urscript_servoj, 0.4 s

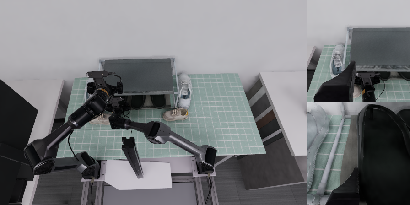R joints 66 157 -133 -64 58 97, 397 181 25, 82 3 -56, 2 -100 -1, 90. L joints -51 68 -73 47 65 -57, 306 174 368, 82 1 -58, 1 -100 -1, 99. Camera -187 -15 1040, 50 -3 -87, -4 -100 1
servoj([1.1552, 2.7383, -2.3133, -1.1158, 1.0074, 1.6890]) # right
rq_move(26) # right
servoj([-0.8851, 1.1820, -1.2708, 0.8191, 1.1304, -0.9983]) # left
rq_move(3) # left

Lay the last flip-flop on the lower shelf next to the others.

servoj([1.1566, 2.7353, -2.3089, -1.1166, 1.0081, 1.6906]) # right
rq_move(0) # right
rq_move(0) # left
